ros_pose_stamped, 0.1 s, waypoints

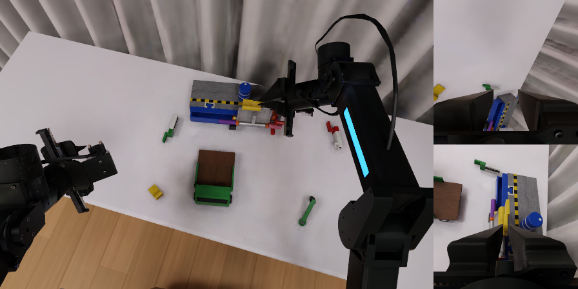R 530 -31 160, 11 72 -68, 96 10 26, 6. L 302 316 200, 70 6 -71, 64 38 67, 32. Camera 149 6 763, 38 7 -92, 20 -98 0
right_pose: {position: {x: 0.5298, y: -0.0306, z: 0.1603}, orientation: {x: -0.577, y: -0.713, z: -0.343, w: 0.202}}
right_gripper: {position: 0.0063}
left_pose: {position: {x: 0.3015, y: 0.3163, z: 0.2004}, orientation: {x: 0.506, y: 0.773, z: 0.238, w: 0.300}}
left_gripper: {position: 0.0325}

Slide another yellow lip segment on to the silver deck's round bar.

right_pose: {position: {x: 0.5297, y: -0.0302, z: 0.1604}, orientation: {x: -0.574, y: -0.713, z: -0.347, w: 0.203}}
right_gripper: {position: 0.0140}
left_pose: {position: {x: 0.3013, y: 0.3167, z: 0.2010}, orientation: {x: 0.507, y: 0.773, z: 0.236, w: 0.299}}
left_gripper: {position: 0.0328}
